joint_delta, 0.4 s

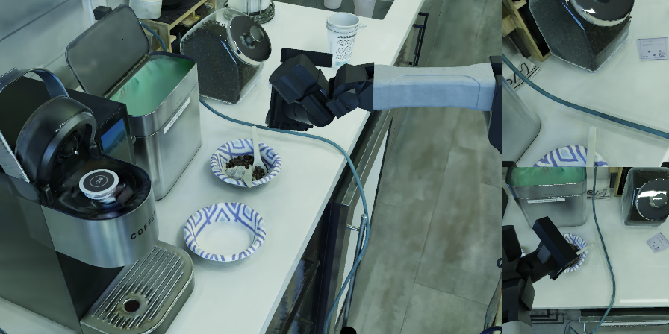R joints 14 133 126 -35 49 50, 598 39 141, 66 -62 -43, -75 -61 -26, 28. Camera 258 899 790, 32 -70 -64, -91 -42 0

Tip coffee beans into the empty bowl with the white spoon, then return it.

R510566555480545546500
